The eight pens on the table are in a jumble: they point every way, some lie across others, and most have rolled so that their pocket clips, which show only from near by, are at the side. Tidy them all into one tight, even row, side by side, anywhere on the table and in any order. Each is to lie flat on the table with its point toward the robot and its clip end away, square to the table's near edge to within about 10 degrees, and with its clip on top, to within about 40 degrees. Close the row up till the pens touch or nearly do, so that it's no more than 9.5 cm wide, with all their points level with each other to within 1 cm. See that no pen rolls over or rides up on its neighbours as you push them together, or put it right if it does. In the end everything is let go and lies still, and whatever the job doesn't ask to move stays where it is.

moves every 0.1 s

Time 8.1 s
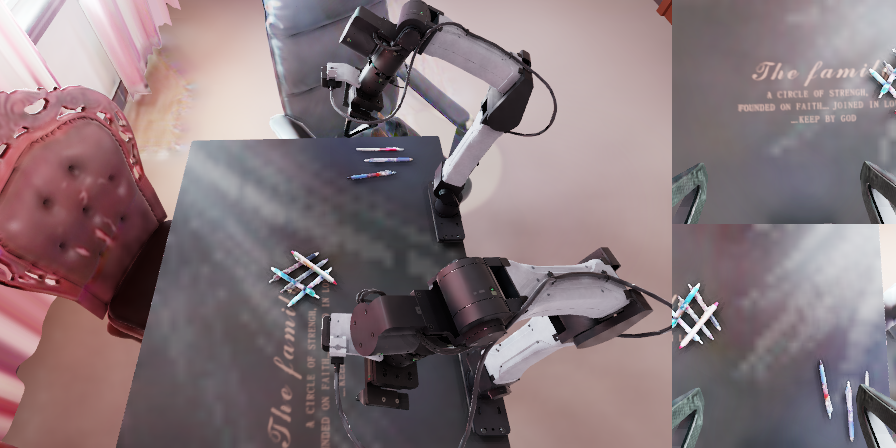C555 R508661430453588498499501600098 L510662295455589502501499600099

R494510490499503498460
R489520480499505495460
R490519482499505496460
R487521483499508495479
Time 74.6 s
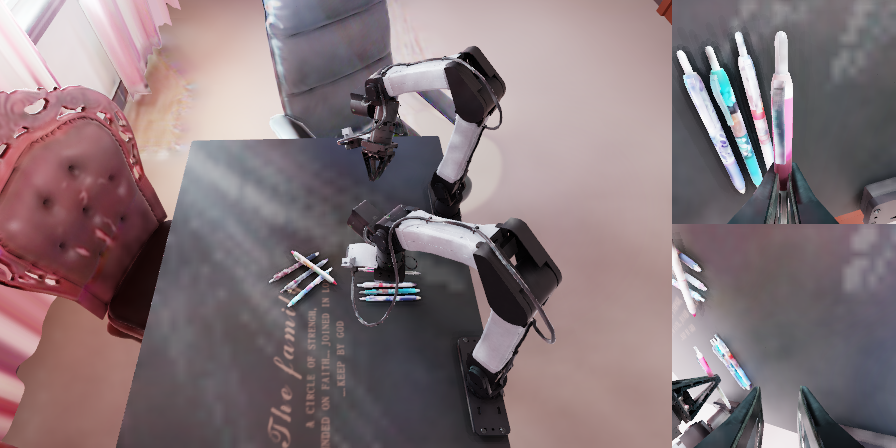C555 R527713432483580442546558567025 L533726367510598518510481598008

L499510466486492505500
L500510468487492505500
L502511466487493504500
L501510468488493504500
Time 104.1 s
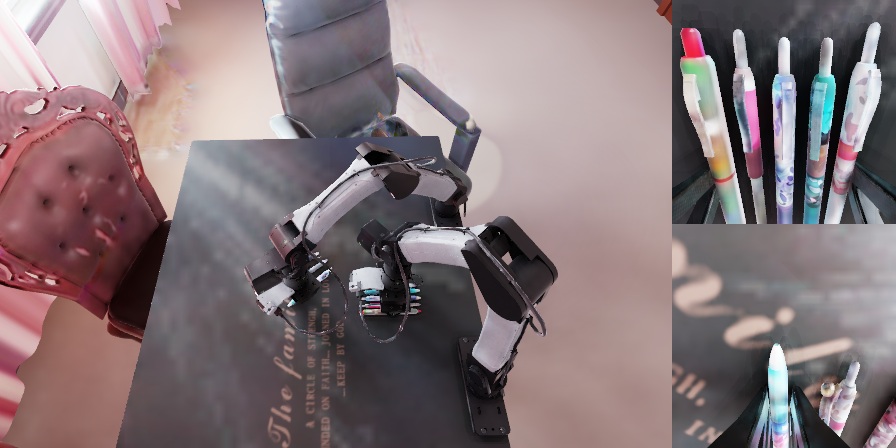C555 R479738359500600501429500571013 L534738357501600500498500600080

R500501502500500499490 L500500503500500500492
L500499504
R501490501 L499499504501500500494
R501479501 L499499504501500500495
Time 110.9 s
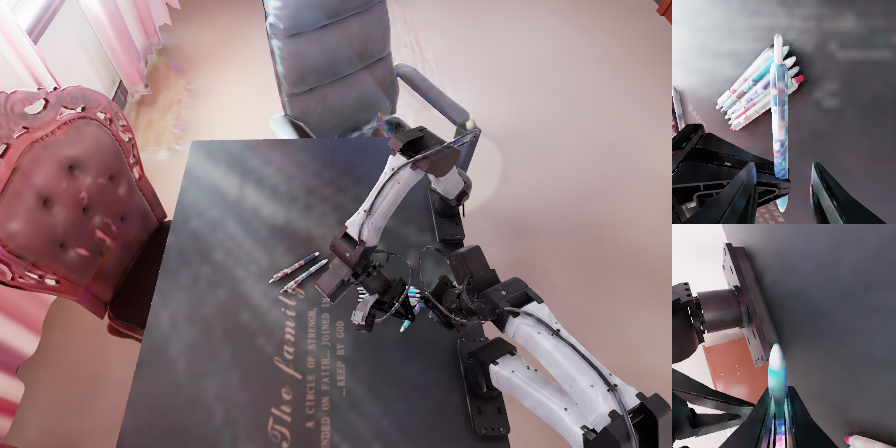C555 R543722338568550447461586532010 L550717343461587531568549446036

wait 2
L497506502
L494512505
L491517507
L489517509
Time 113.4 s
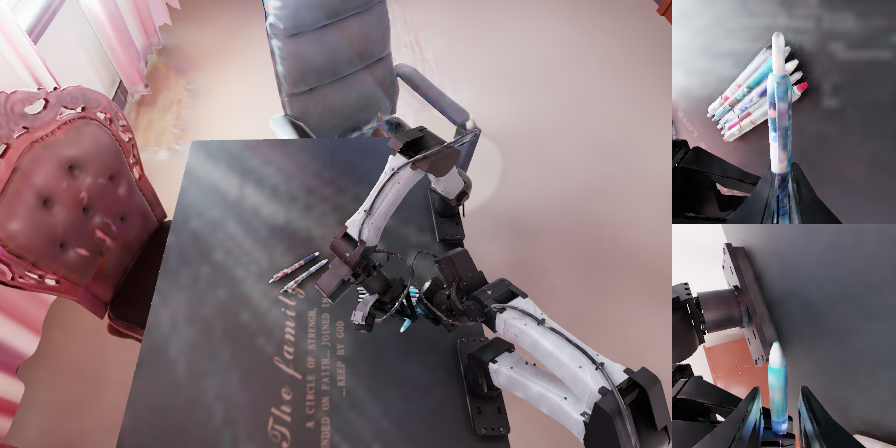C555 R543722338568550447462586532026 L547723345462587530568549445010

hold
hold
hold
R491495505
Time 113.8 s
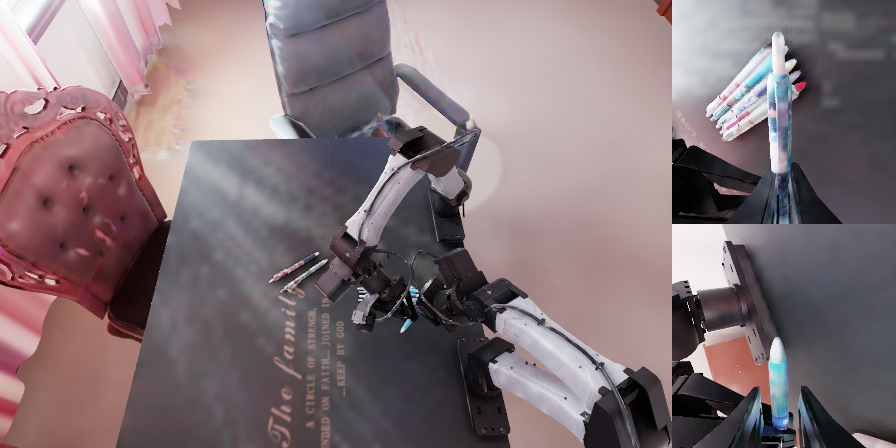C555 R543722338568550447461586532026 L547723345462588530568548445010

R484489510
R477484517
R473484524
R473492527506501501512 L498494505499498498500
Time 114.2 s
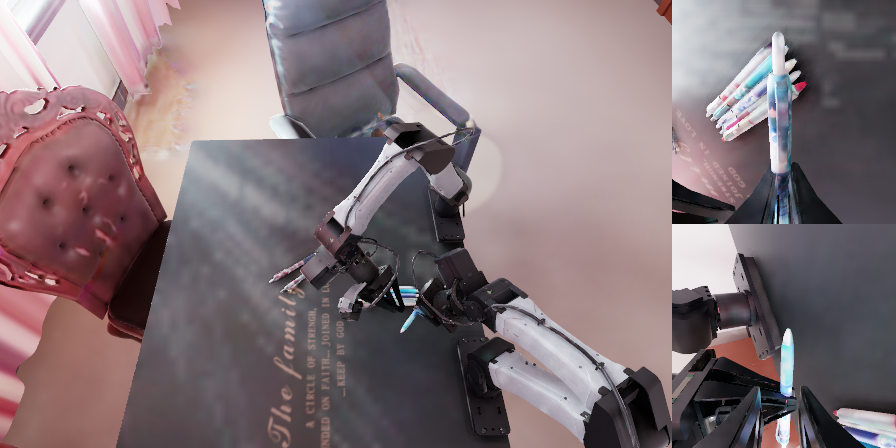C555 R534715342565552445458586530028 L547723345462588529568548445010

R474500527511501503512 L496489509497497495500
R472507528515502506506 L492486517494494490500
R467509527518502509500 L490487522493492486500
R474511522516502507500 L493492517494493488500
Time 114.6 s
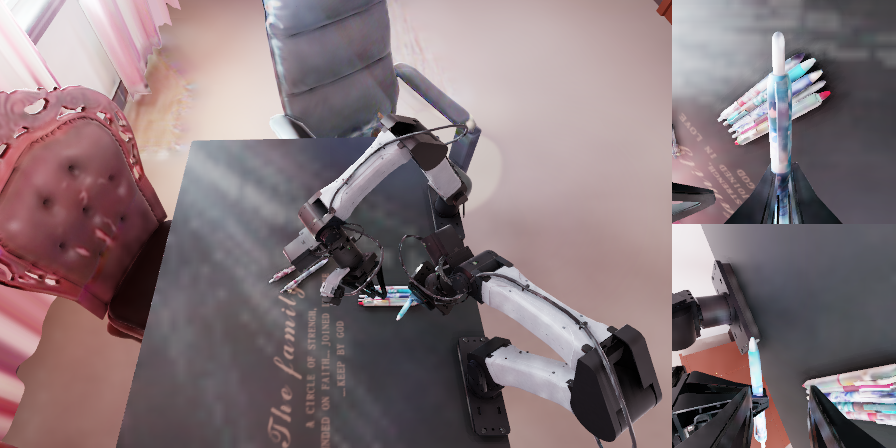C555 R524713349558563449450577539037 L544719352469592522574538445010

R472513523517504508500 L491500518493491486500
R471516524519505508500 L490504520491491484500
R466516525520506510500 L485513526490489482500
R462515524520507512500 L485520527490489481500
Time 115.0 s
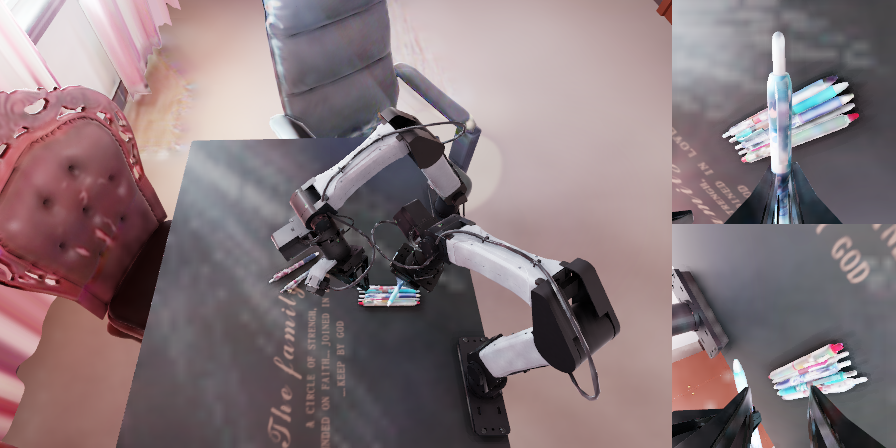C555 R514714354547577457442564551037 L538720361481598510583521449010

R473516519516506508500 L493517516493491485500
R476518517515505507500 L494522515493492486500
R475518516515505508500 L495527514493492486500
R473517514514505509500 L494530515492492486500
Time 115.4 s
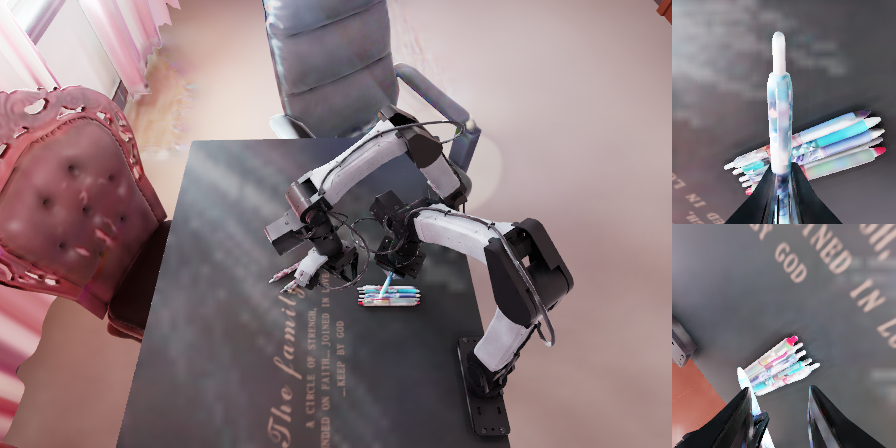C555 R508716359539586466438551560037 L534727369493600503589507455010

R468517516514506511500 L497522508495471489500
R465518517515507512500 L502510500498450492500
R462519519516508513500 L505502495499433495500
R461519519517508514500 L505501494499424496500
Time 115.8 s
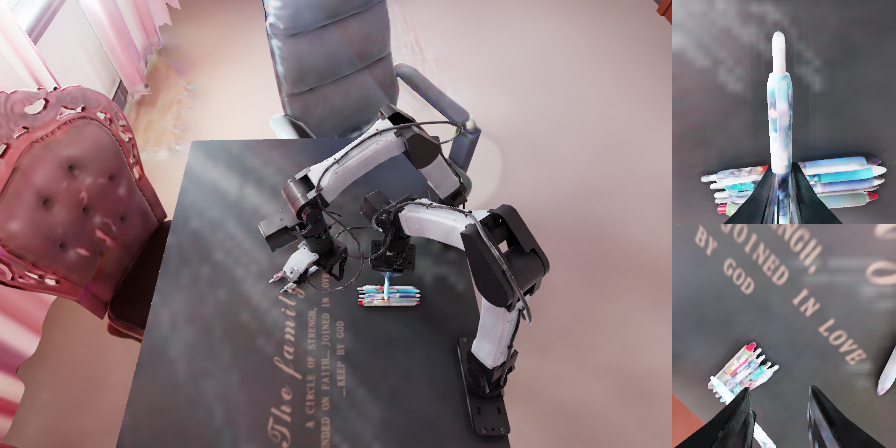C555 R500718364526594477435535568037 L533731371499600500600501496010

R461518519517507514500 L504502494499419496500
R463518517516507514500 L503501494499420497500
R470516513512506511500 L503502494498438497500
R474515512510506509500 L503502494498444497500
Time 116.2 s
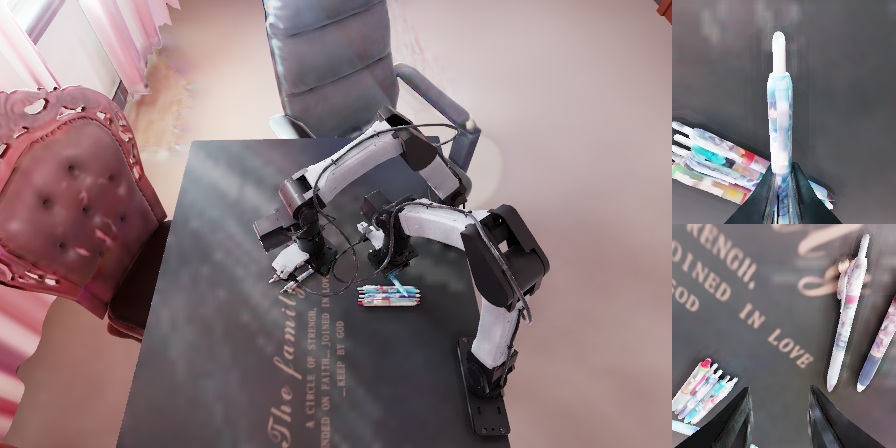C555 R492720368514598488434518573037 L533731370500600501580500560010

R475513511509506508500 L503501494498449497500
R476512509508506508500 L502501494498453498500
R478512508507505507500 L502502494497459498500
R480511507506505506500 L502502494497462498500
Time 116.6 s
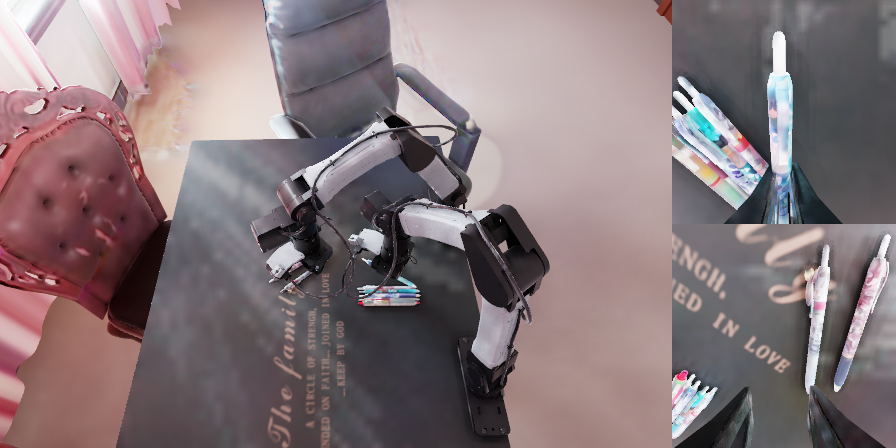C555 R488721370508600494435510575037 L534731370500600502548499588010

R481512506505505506500 L502501494497462498500
R481511506505505505500 L502502493497462498500
R482512507505505505500 L502502493497461498500
R483511506504504505500 L502502493497467498500
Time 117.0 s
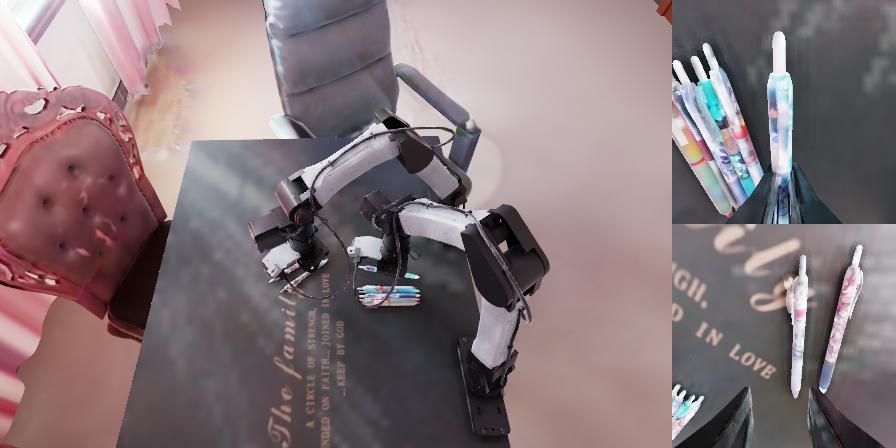C555 R485721371504600498435504576037 L534731371500600502515498599010

R487511505503504504500 L502502493497477498500
R489511503503504503500 L501502492497486499500
R491510502502504502500 L501502492497492499500
R492510501502504501500 L501502492497495499500
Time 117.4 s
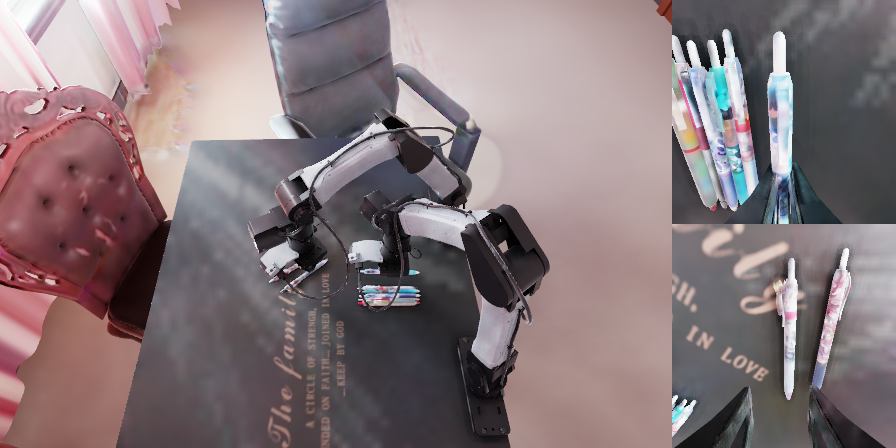C555 R484722372502600500436502577037 L534731371501600503501497600010

R492510501501503501500 L501502492497497499500
R493509501501503501500 L501503492497498499500
R495505501 L501502493497499499500
R497502500 L502502493497499499500
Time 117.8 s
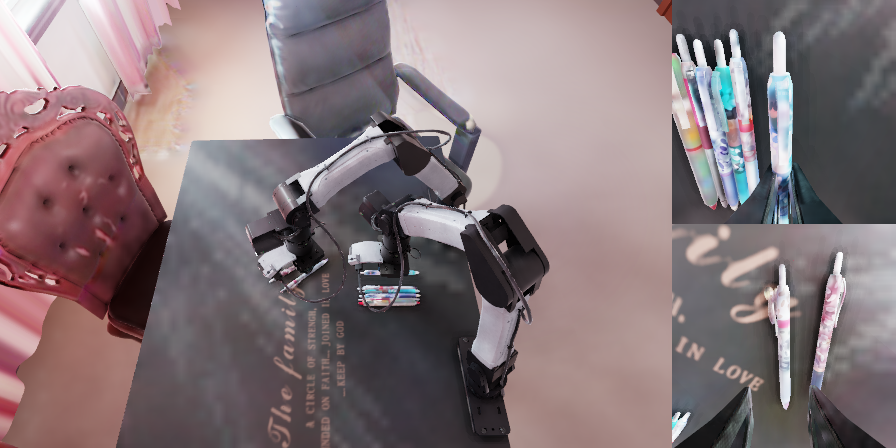C555 R482724372502600501438501578037 L534731370501600502499498600010

L502502495
L501502496
L501502497
L500502498
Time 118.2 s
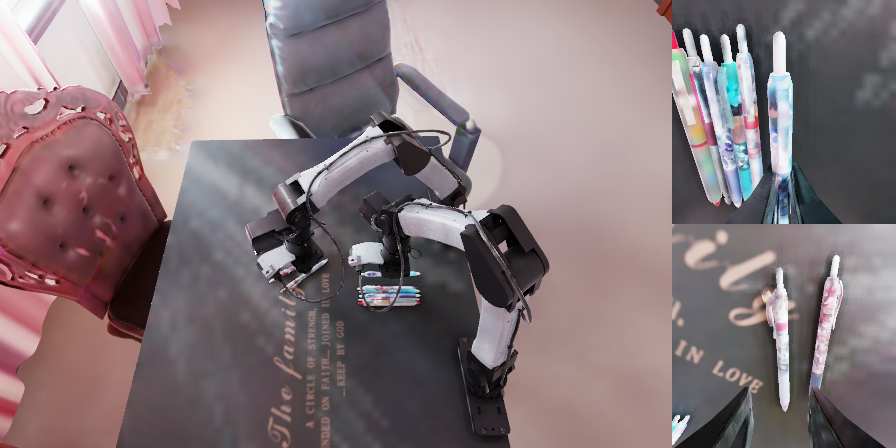C555 R482724372501600500438500579037 L534731369502600501499499600010

L500502498
L500502498
L500502499
L500502499
L501502499
hold
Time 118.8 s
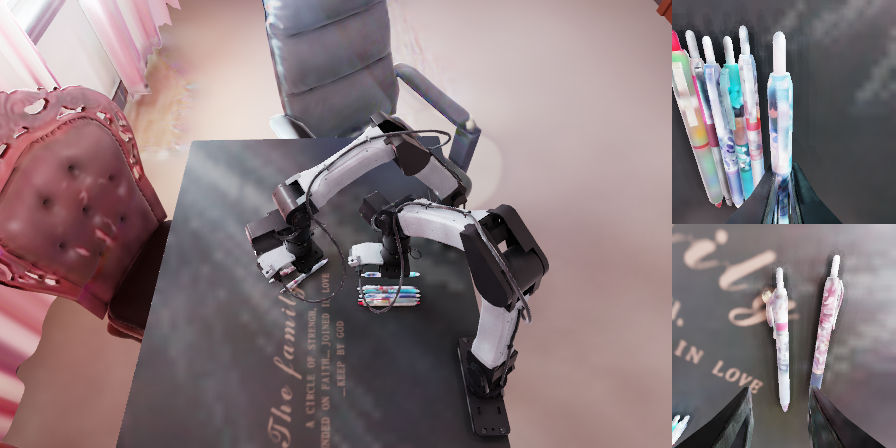C555 R482724372501600501438500579037 L534731369501600500499500600010

hold
hold
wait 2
R508510507 L499508500
R516520514 L497515499
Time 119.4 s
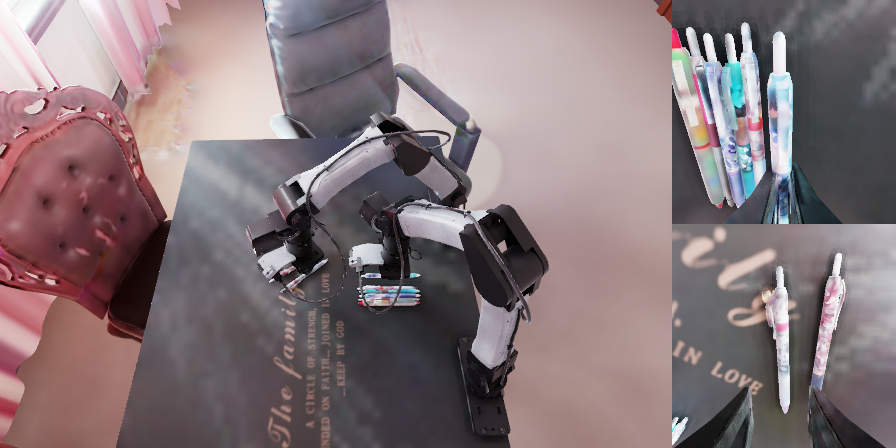C555 R483727373503600501439501579037 L535732368502600499499501600010

R522527520 L497515500
R518519520498499504500 L496509502
R502502509496499508500 L496502505502501502500
R492491501495499510500 L496499506503501502500
